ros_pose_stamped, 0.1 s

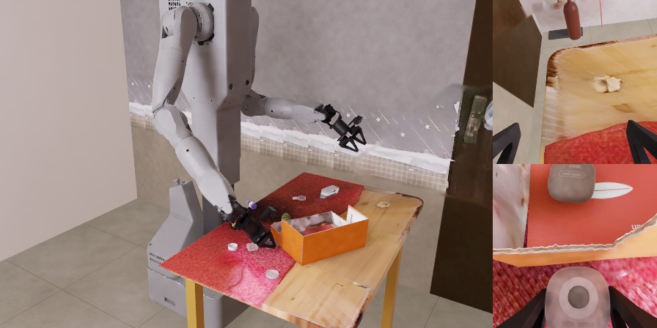R 557 -369 19, 36 60 -72, 86 -51 1, 51. L 596 297 228, 78 10 -61, 2 -99 -14, 89. Base. Head 0 66. Camera 1398 -1643 884, -56 75 -34, 80 60 0
right_pose: {position: {x: 0.5567, y: -0.3687, z: 0.0195}, orientation: {x: -0.805, y: -0.459, z: -0.328, w: 0.184}}
right_gripper: {position: 0.0506}
left_pose: {position: {x: 0.5961, y: 0.2969, z: 0.2275}, orientation: {x: -0.898, y: 0.020, z: -0.435, w: 0.066}}
left_gripper: {position: 0.0894}
base: {forward: 0.0000, left: 0.0000, turn_left: 0.000}
head: {pan: 0.000, tilt: 1.156}

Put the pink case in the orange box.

right_pose: {position: {x: 0.5566, y: -0.3686, z: 0.0195}, orientation: {x: -0.805, y: -0.459, z: -0.328, w: 0.184}}
right_gripper: {position: 0.0453}
left_pose: {position: {x: 0.5961, y: 0.2969, z: 0.2274}, orientation: {x: -0.897, y: 0.020, z: -0.436, w: 0.066}}
